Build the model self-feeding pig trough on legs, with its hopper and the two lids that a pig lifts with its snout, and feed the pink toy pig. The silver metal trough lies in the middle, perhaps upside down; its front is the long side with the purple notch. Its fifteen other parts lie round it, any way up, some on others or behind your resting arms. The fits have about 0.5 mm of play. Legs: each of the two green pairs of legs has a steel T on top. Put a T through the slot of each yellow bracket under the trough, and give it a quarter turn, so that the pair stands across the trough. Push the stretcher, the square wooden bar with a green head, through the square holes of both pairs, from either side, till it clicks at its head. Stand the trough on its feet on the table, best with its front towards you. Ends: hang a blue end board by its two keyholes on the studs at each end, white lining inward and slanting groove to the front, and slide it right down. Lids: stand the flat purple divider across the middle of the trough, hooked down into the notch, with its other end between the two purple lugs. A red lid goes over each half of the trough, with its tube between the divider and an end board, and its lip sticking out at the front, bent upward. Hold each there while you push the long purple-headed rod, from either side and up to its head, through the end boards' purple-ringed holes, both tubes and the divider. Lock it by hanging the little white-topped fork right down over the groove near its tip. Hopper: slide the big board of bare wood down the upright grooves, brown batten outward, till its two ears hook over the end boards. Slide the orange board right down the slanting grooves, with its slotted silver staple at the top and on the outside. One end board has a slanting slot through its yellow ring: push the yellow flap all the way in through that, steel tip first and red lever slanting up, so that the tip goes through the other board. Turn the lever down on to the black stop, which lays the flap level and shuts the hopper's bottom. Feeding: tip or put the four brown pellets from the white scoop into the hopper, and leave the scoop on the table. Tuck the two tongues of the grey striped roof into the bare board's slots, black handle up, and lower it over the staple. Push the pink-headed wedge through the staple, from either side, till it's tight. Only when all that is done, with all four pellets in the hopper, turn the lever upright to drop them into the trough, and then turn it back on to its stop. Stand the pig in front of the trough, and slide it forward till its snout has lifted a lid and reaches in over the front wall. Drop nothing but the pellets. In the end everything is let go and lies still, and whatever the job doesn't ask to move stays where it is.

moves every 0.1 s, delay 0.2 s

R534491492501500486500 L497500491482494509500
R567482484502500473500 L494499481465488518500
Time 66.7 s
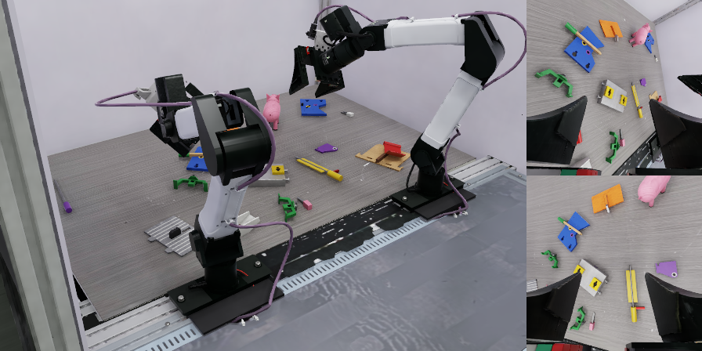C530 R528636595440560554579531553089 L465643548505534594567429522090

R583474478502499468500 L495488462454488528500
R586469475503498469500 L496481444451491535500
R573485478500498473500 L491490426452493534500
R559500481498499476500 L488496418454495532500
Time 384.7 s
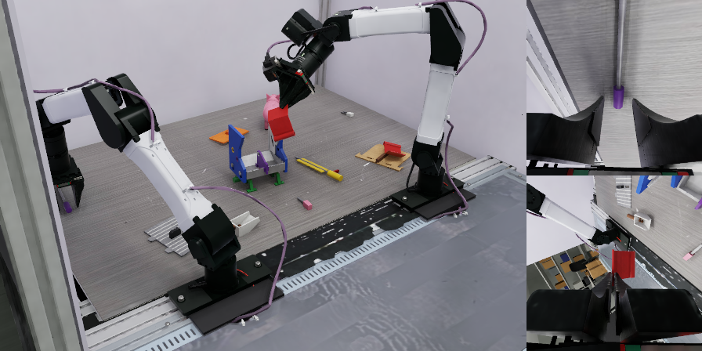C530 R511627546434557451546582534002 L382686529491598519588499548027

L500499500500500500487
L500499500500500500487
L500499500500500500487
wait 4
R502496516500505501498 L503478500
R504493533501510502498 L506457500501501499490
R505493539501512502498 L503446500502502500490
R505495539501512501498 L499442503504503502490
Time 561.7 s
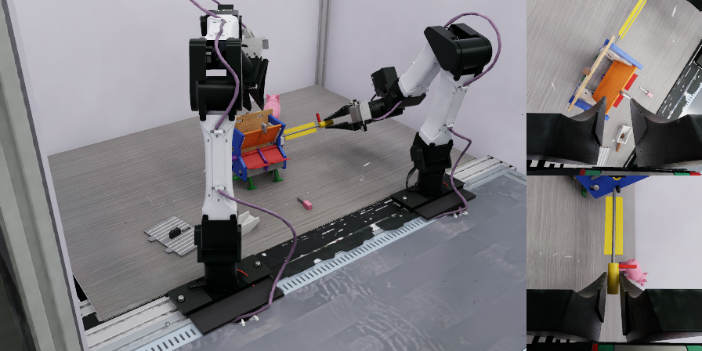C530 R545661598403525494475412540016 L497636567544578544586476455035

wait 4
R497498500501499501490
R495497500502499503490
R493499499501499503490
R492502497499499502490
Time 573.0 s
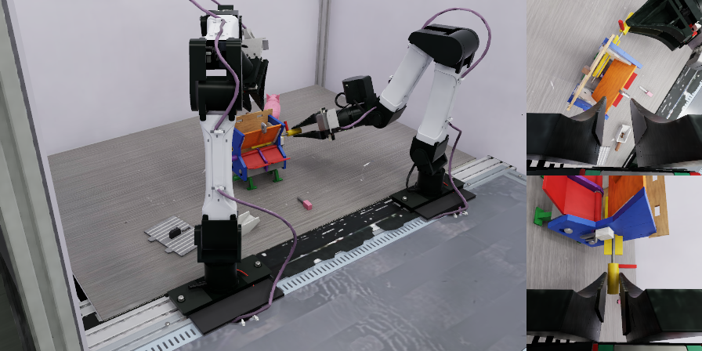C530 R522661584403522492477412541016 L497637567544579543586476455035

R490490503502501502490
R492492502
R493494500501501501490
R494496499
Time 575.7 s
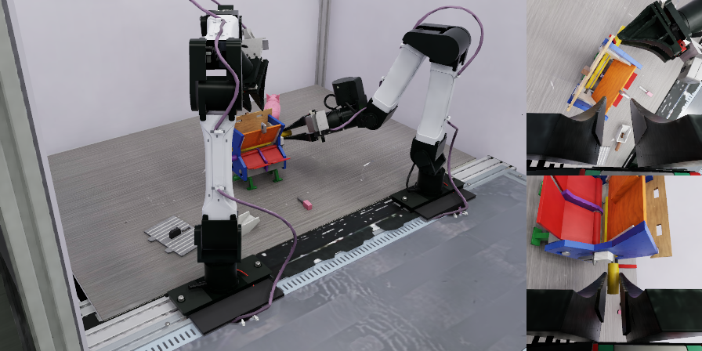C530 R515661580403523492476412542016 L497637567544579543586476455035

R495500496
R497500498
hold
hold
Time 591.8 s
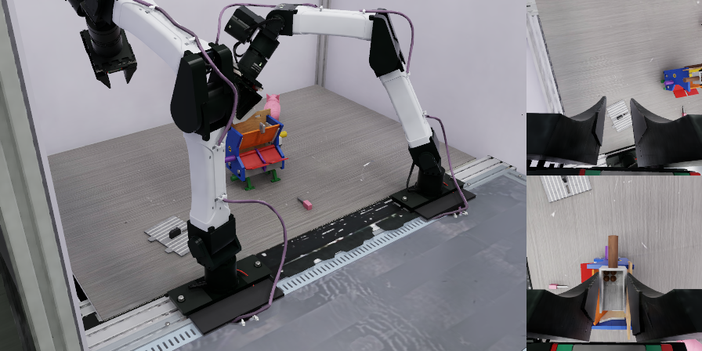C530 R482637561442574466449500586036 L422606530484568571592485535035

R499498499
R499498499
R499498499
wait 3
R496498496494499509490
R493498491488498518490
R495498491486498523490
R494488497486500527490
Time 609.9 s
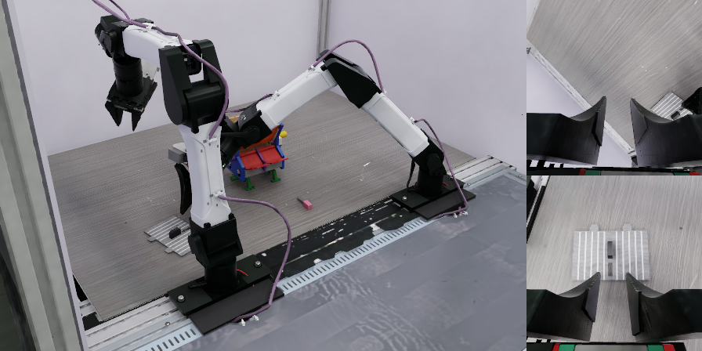C530 R457676508440550437428501569035 L421637543488585551595524481035

R498495498
R498496501
R499497502
R499497502
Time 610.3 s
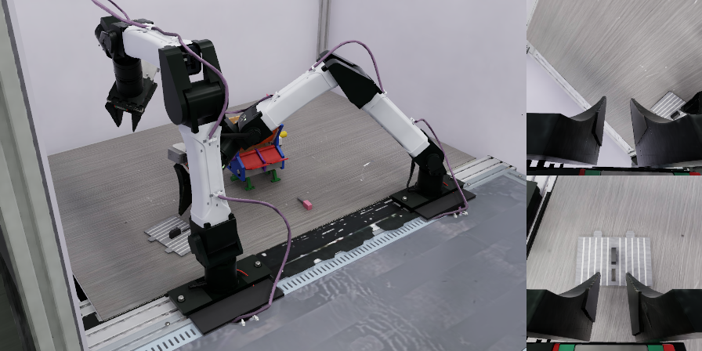C530 R457675506440549437427500569035 L421637543488586550595524481035

R500498502
R500499502
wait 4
R496504497
R492508493500500501500
R492510493
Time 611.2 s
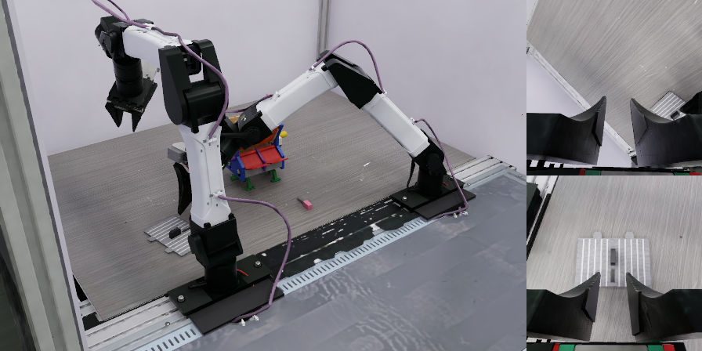C530 R456674506440548437427500569035 L421637543488586550595524481035

R494519491
R497526489501500496500
R497526488501500496500
R498521489501500497500
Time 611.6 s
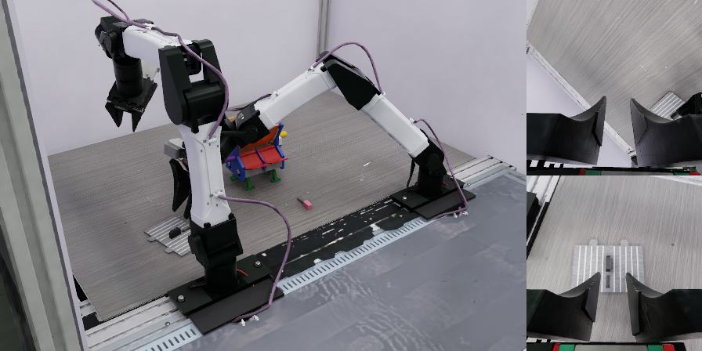C530 R453674505438546436427498569035 L421637543488586550595524481035

R499519491501501497500
R498519492501501497500
R497520492501501497500
R497521491501501497500
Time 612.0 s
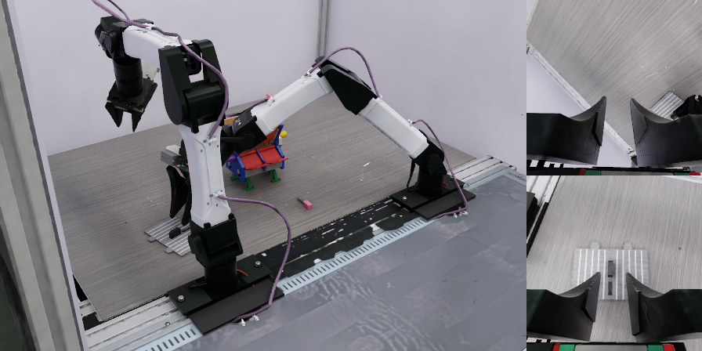C530 R452675503439546436427499568035 L421637543488586550595524481035

R499521492501501497500
R500520493501501497500
R501517495502501497500
R501516497
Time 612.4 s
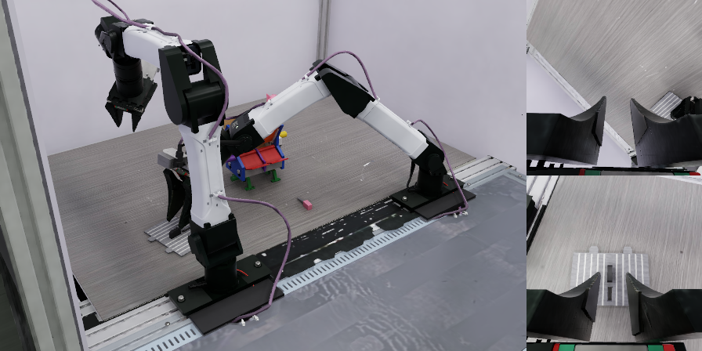C530 R451677501439546435427499568035 L421637543488586550595524481035

R501515497
R502516497502500497500
R503516497
R503512498
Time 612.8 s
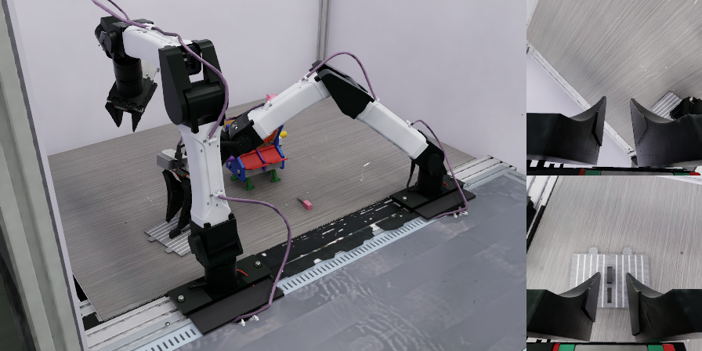C530 R450677501439547436427499569035 L421637543488586550595524481035

R502506500
hold
hold
hold
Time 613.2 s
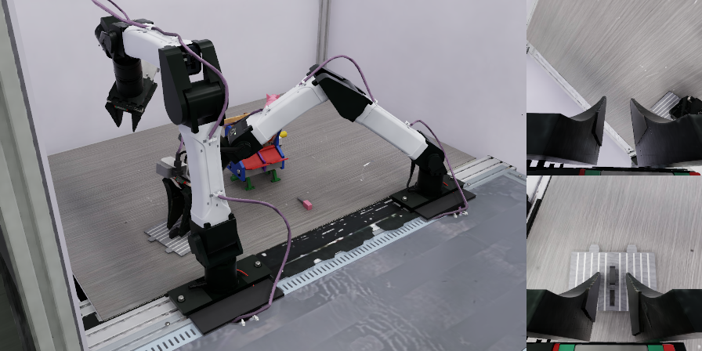C530 R451681500440549436427500569035 L421637543488586550595524481035

hold
hold
hold
R500499501500500501465
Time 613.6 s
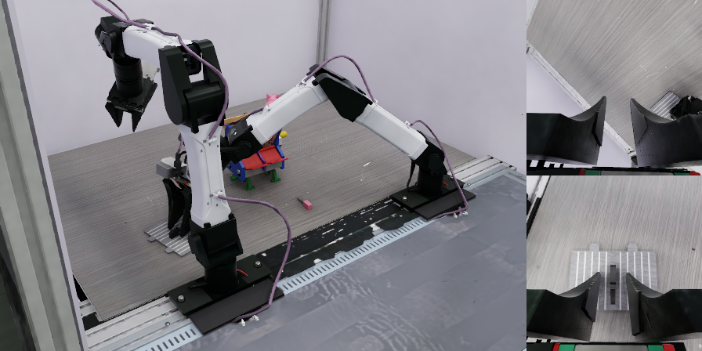C530 R451681500440549436427500569035 L421637543488586550595524481035

R500499501500500501465
R500499501500500501478
R500499501500500501493
R500499501499500501493
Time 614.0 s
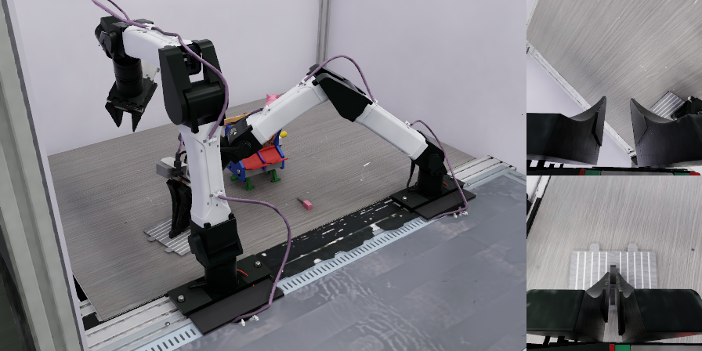C530 R451681500440549436427500568008 L421637543488586550595524481035

R500499501499500501493
hold
hold
hold
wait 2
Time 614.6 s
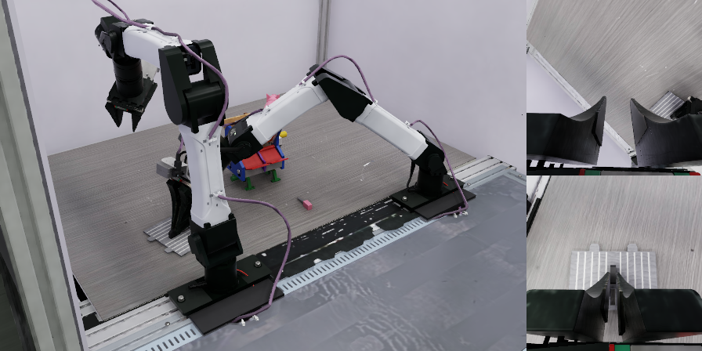C530 R451681500440548436427500568008 L421637543488586550595524481035

hold
hold
R503484501
R504468502501501498493
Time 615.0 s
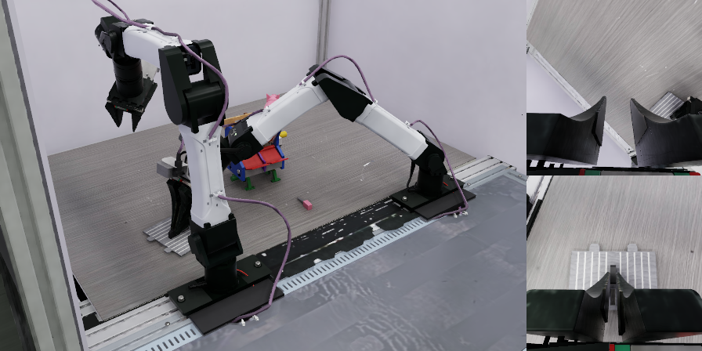C530 R451680500440547436427500568008 L421637543488586550595524481035

R504458503 L530500511501494480500
R502447503501502500493 L559501522503488460500
R506432516501508501493 L575497528502482448500
R513423529501514501493 L582490527501479444500
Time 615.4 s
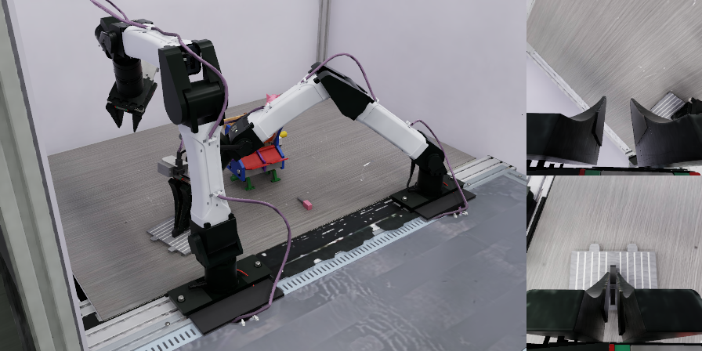C530 R453678500442551436427503568008 L424639544494586550598514486035

R526414540500523496493 L580481521496477444500
R535413547499531492493 L576474517493476444500
R543423555497541486493 L572470516489477445500
R551436559495548481493 L569468514486478446500
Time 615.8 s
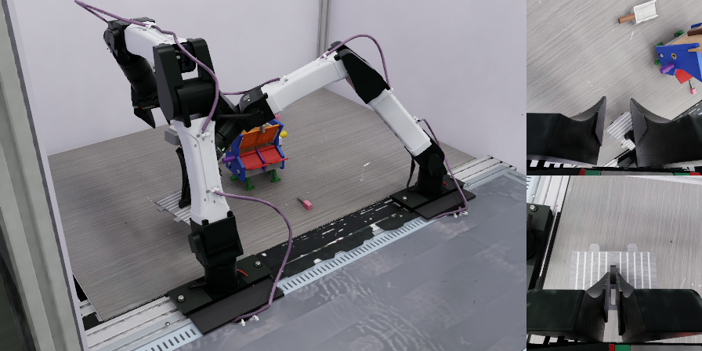C530 R460656507434551445437502578007 L444639553525582552594467507035

R559456565493555478493 L561467512485481451500
R563470570493560476493 L554466509485484456500
R565483572495562478493 L545469508486486462500
R564488573496562480493 L538471508486488466500
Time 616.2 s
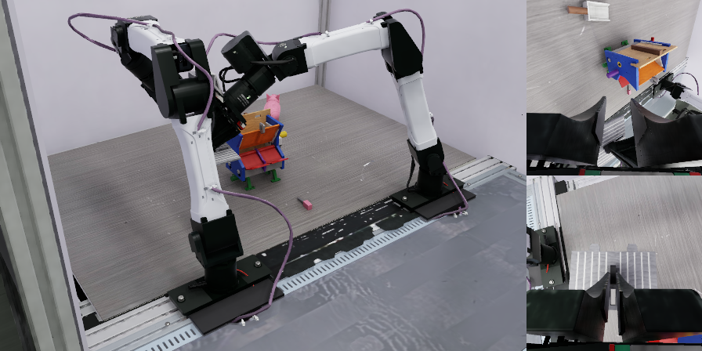C530 R475635523423559474477514596007 L460635558548572550567433532035

R559494567499557484493 L529474505488489472500
R554496562500552487493 L523475504490490477500
R549498556503548490493 L517478500493494484500
R547499553504545491493 L514481498496497489500
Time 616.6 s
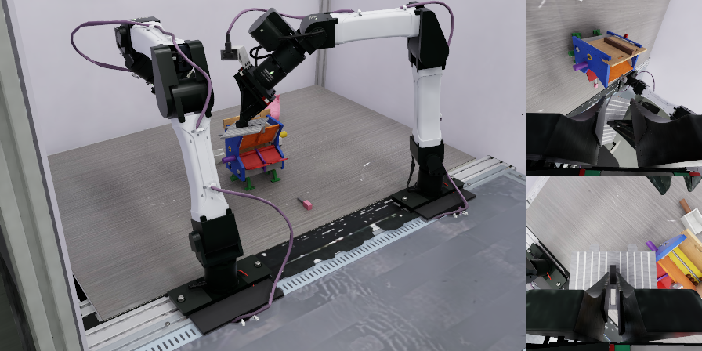C530 R491630540429569510530517594008 L467631560559565548544424548035

R540491551505543495493 L512484497499500492500
R535483551506542499493 L511486497500501494500
R526488547508538498493 L510486497500502494500
R519493542509534498493 L510487497501502495500
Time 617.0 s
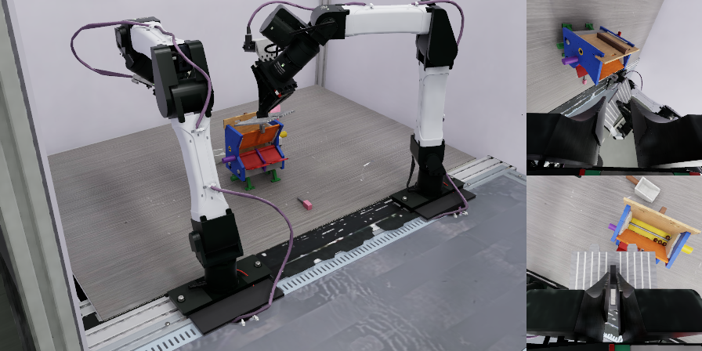C530 R502630551442574535563513577008 L468630560560563549538424553035

R509501536509529496493 L509488498501502496500
R502512531509525493493 L506493498501501497500
R492520524507518492493 L503495498
R487522518506513492493 L500497499
